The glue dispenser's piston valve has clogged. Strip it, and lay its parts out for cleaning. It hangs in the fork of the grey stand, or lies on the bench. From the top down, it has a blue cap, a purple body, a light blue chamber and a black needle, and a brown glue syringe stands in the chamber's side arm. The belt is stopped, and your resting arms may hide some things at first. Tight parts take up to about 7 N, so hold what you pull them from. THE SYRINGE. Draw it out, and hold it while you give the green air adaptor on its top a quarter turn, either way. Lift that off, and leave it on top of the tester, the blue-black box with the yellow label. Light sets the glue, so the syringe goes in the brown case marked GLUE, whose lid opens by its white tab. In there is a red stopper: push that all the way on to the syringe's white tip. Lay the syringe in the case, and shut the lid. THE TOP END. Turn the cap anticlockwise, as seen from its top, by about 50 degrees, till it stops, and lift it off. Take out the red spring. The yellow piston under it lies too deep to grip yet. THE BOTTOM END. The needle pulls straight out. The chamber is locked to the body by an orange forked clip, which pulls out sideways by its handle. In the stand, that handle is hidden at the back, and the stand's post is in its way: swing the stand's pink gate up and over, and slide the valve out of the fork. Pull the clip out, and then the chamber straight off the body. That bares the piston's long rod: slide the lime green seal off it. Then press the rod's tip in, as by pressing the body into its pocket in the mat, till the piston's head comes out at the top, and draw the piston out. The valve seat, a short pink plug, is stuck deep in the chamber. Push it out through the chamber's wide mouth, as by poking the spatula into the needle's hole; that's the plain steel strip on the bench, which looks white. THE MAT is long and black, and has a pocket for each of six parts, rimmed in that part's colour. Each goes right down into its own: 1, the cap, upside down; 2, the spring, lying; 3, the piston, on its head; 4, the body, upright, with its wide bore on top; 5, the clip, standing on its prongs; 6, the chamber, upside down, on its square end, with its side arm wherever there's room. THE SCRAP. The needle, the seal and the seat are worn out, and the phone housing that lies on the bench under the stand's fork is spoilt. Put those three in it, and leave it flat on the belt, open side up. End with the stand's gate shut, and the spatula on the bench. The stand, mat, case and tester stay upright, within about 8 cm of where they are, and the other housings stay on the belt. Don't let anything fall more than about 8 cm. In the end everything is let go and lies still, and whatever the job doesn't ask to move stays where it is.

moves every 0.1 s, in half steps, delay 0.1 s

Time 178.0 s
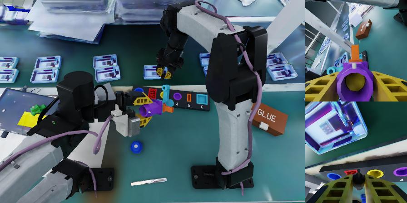C566 R511634338479595478591511459014 L501601288596526514494564424038

R483522575538472470490
R485520569536474472490
R490514553527482482490
R493514540523488486490
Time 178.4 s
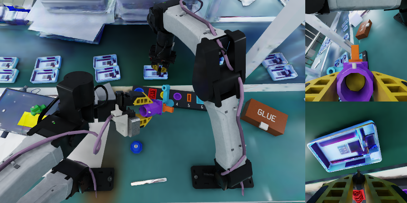C566 R508637347495600492597503475014 L501601288596526514494564424038

R494516534519490489490
R490522531517494493490
R488530527514494497490
R486530523512496499490
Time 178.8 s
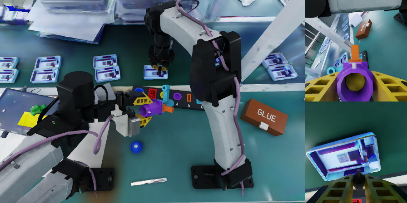C566 R509639349499600496598500478014 L501601288596526514494564424038

R489528519510496499490
R489530515508498499490
R489532513508498499490
R489536511508498499490
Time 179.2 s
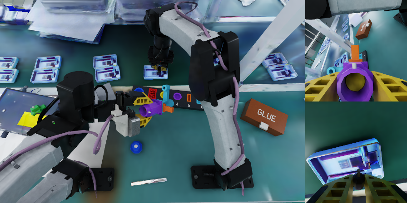C566 R508641351499600497598501479014 L501601288596526514494564424038

R489530511508498499490
R489522511508498499490
R489514513508498499490
R489514511506498498490
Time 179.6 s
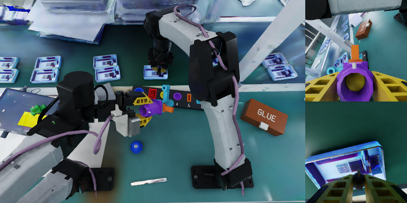C566 R509643351499600498598500479014 L501601288596526514494564424038

R489514509506498498490
R489512509506498498490
R489508509506498500490
R494506506
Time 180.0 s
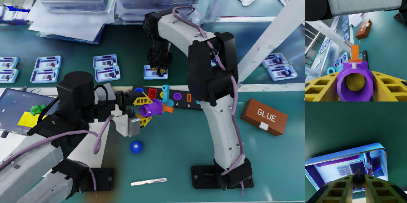C566 R508644351500600499598500480014 L501601288596526514494564424038

R500506502
R502504500
hold
hold
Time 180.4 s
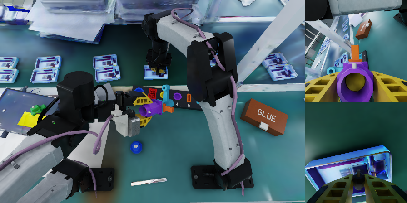C566 R507645352500600500598500480014 L501601288596526514494564424038

hold
R502498500500502500514
R502498500500502500512
R500498500500502500510
hold
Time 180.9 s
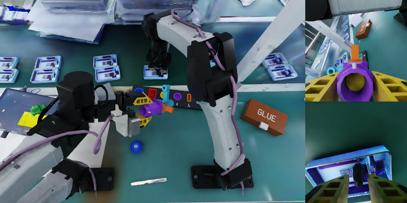C566 R507645352500600500598500480026 L501601288596526514494564424038

hold
hold
R504468500
R508438501
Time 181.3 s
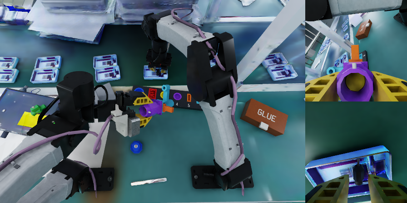C566 R507645352500600500598500480026 L501601288596526514494564424038

R510410503504500502500
R508418501
R515434491506498502500
R521440485510496503500
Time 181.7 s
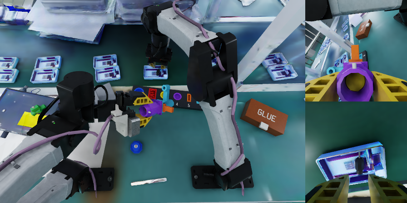C566 R507639352500600501598500480026 L501601288596526514494564424038

R531430486520492507500 L484484523509496493490
R535422490529488512500 L469468544519494487490
R528428504531488512500 L469464548521494487490
R530426508539484515500 L472452552529494484490
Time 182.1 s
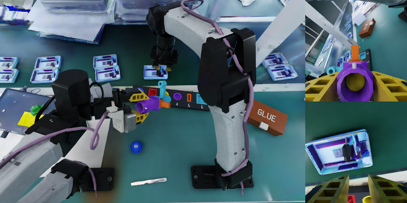C566 R512634346499600502598501482026 L498600292596523518499565424038

R532430508543482517500 L476436555537496482490
R528442502535482514500 L481438549537498484490
R530428506541482517512 L494432556539496483490
R527422512549478521512 L510422561543496481490
